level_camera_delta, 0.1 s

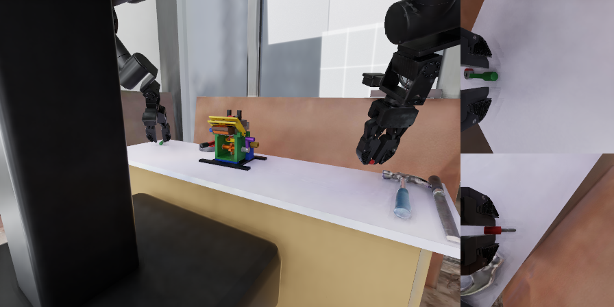R 377 172 613, -2 93 36, 100 0 5, 12. L -317 205 1058, -6 88 47, -99 0 -13, 29. Camera 231, 0 25 97, 100 0 0

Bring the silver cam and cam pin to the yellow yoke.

R500500500500500500488 L501505503500500500501
